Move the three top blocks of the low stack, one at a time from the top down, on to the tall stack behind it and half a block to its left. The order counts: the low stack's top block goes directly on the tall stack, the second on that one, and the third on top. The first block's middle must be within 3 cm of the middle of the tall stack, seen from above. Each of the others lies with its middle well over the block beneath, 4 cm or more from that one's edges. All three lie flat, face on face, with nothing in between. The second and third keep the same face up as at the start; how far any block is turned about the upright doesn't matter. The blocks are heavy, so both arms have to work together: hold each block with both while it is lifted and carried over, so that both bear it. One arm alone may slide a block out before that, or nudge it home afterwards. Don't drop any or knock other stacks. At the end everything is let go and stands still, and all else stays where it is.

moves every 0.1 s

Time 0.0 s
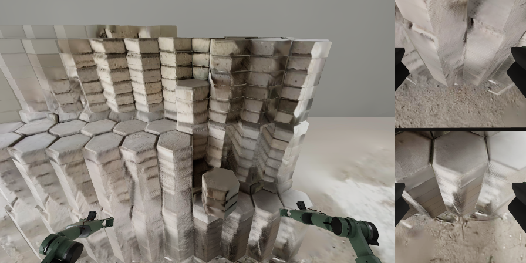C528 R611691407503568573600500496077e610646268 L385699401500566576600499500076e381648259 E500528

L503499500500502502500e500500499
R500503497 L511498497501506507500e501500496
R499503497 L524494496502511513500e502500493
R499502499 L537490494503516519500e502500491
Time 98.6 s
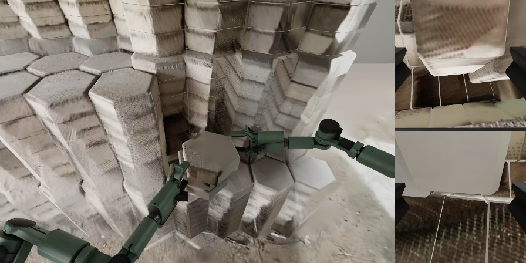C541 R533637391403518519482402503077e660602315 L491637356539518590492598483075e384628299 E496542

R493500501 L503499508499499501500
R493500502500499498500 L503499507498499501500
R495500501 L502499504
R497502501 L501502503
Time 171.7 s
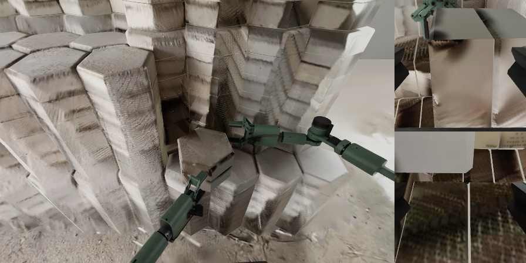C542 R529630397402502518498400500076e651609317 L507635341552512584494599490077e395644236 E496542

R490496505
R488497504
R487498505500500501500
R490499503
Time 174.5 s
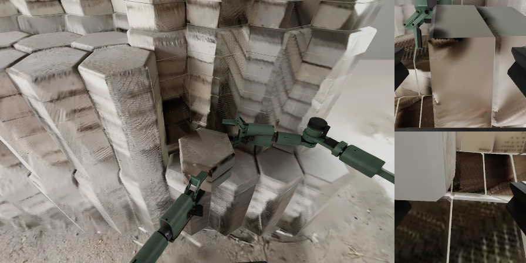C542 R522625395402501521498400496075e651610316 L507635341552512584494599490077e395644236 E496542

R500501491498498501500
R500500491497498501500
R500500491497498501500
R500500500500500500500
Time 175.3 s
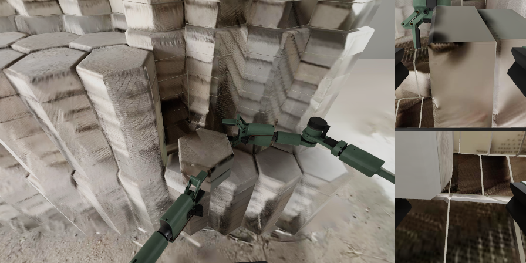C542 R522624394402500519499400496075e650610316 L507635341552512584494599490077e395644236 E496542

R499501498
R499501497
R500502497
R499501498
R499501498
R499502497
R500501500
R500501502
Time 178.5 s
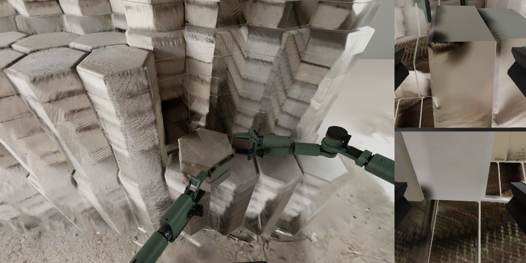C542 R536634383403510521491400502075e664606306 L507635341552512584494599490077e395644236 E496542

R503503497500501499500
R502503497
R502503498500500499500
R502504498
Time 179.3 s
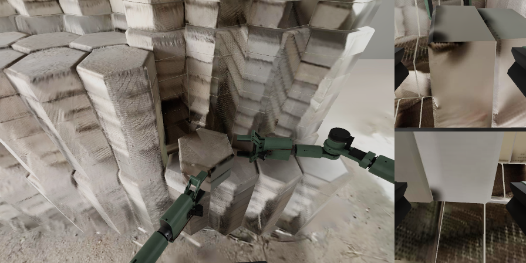C542 R537636382403512521488401502075e666605305 L507635341552512584494599490077e395644236 E496542

hold
R497498505
R495496510500499502500
R494494512501499503500
R492494510501499503500
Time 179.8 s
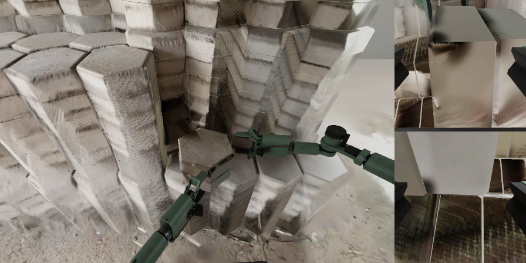C542 R535634386403510521491400502075e663606308 L507635341552512584494599490077e395644236 E496542

R492494509
R493495510500499502500
R493495510501498503500
R493495510501498503500
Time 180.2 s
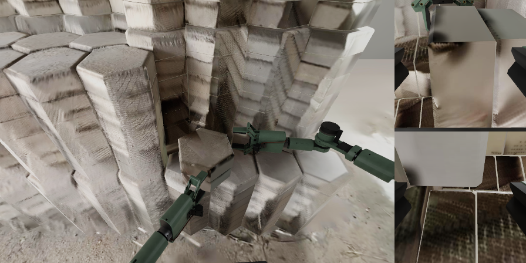C542 R533632390402506519494400501075e658608312 L507635341552512584494599490077e395644236 E496542

R493494510
R493494510500499502500
R492495510501499503500
R490496509
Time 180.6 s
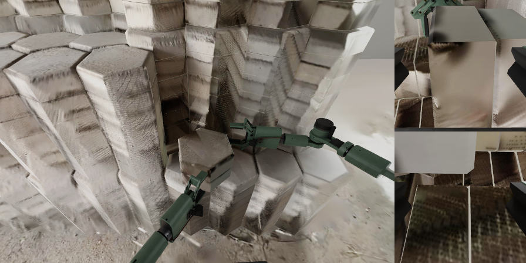C542 R530630395402503518497400500075e652609315 L507635341552512584494599490077e395644236 E496542

R490495508500499502500
R490495508
R488498506
R487499503
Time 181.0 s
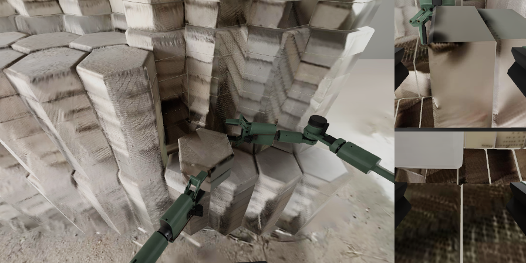C542 R525628398401501517499400500075e648609319 L507635341552512584494599490077e395644236 E496542

R486499503500499501500
R491500502
R492499499
R490498496
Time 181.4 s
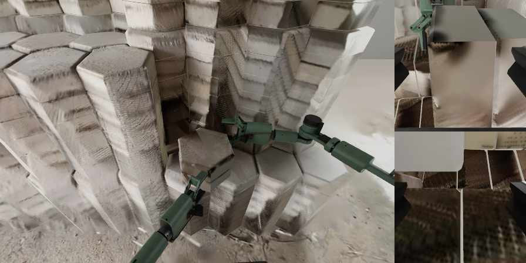C542 R521628398401500516500400500075e645610320 L507635341552512584494599490077e395644236 E496542

R492497493
R495497492
R497498493
R499499494
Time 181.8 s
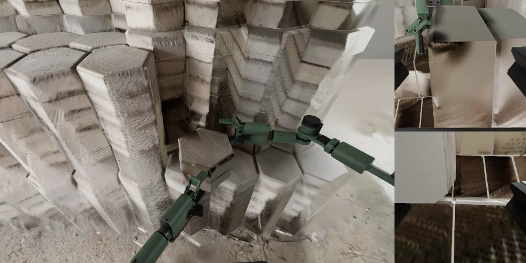C542 R518626396401500517500400499075e646610319 L507635341552512584494599490077e395644236 E496542

R500500495
R501500496
R502500495
R501501495
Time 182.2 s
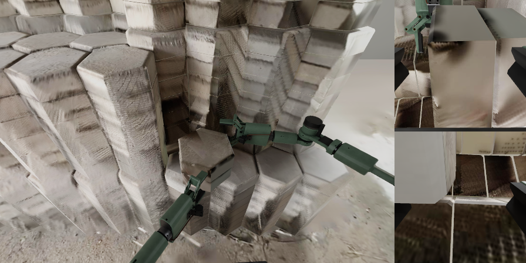C542 R519626395402500518499400498075e647610318 L507635341552512584494599490077e395644236 E496542

R501501495
R501500494
R501500493
R500500493
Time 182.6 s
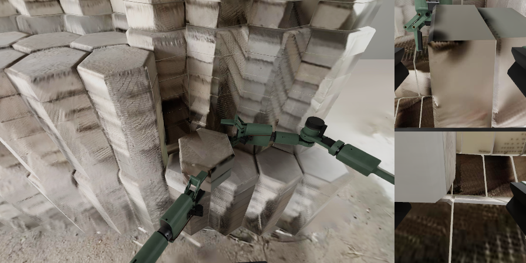C542 R520626395402500519499400497075e649610317 L507635341552512584494599490077e395644236 E496542

R500501493
R500501492
R500500492
R501501491
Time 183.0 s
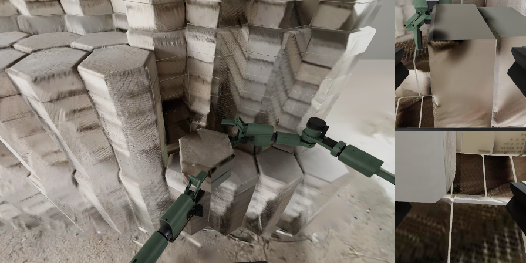C542 R521625394402500520499400496075e650610316 L507635341552512584494599490077e395644236 E496542

R501501491
R500501490
R499500490
R499500490
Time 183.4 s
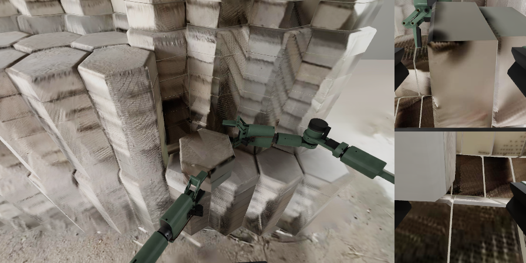C542 R522625393402501521499400496075e652610315 L507635341552512584494599490077e395644236 E496542

R500501490
R500501490
R499501489
R500501490
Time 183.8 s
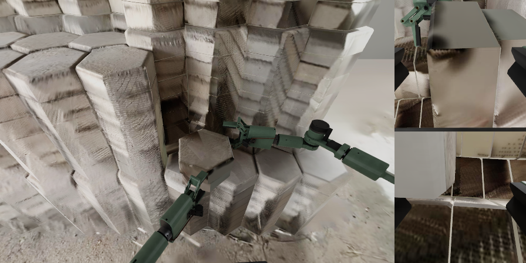C542 R522625391402500520499400496075e653610314 L507635341552512584494599490077e395644236 E496542

R500500490
R500500490
R500501491
R499501490
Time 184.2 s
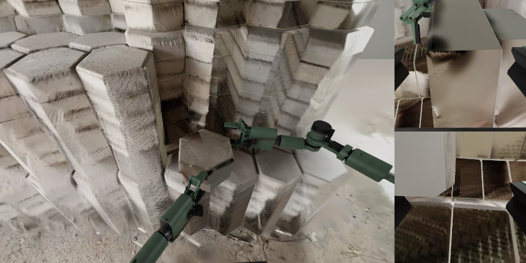C542 R523625390402501521499400496075e654610313 L507635341552512584494599490077e395644236 E496542

R499501492
R499500493
R498501499498498501500
R498503505498498501500
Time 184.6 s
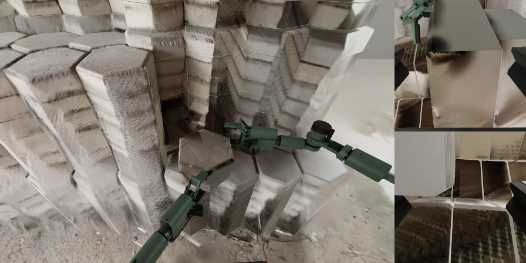C542 R523625390402500519499400497075e653610313 L507635341552512584494599490077e395644236 E496542

R498502503
R497502505
R498503510
R499503512
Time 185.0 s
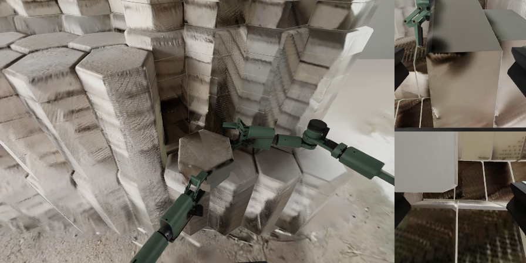C542 R522627392401500517500400499075e650610316 L507635341552512584494599490077e395644236 E496542

R499501511
R505501507
R511501504
R508501503
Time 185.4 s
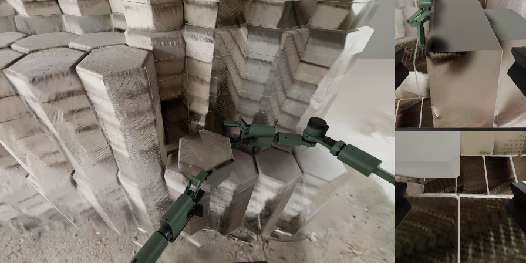C542 R524627394401500516500400499075e649610317 L507635341552512584494599490077e395644236 E496542

R508502498500501499500
R510504494499501498500
R512506493
R511505494500501498500
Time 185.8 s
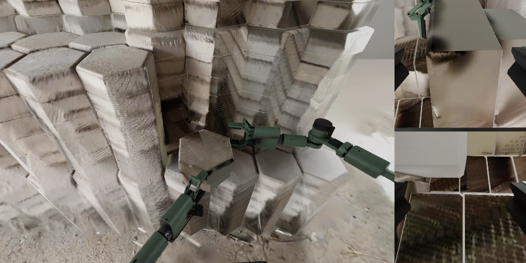C542 R528629392402502517498400500075e653609314 L507635341552512584494599490077e395644236 E496542

R509506492
R509506492500501498500
R508506492499501497500
R507505494
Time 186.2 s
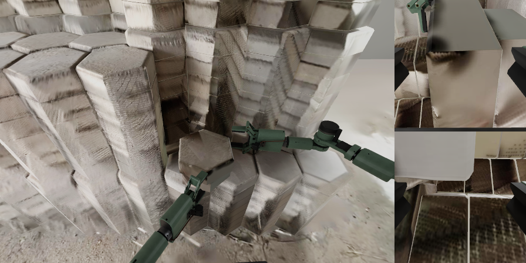C542 R532630389402505518495400501075e658608311 L507635341552512584494599490077e395644236 E496542

R506506494500501498500
R505505494
R504504496
R504504496499501499500
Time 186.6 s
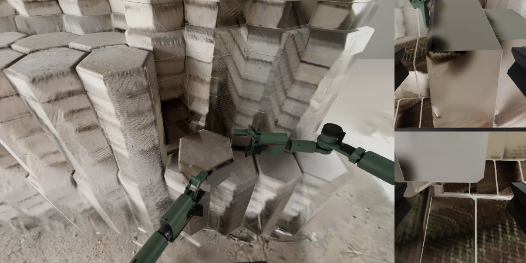C542 R533632386402507519493400501075e661607309 L507635341552512584494599490077e395644236 E496542

R504503496
R504503496500501498500
R503503496
R503503497
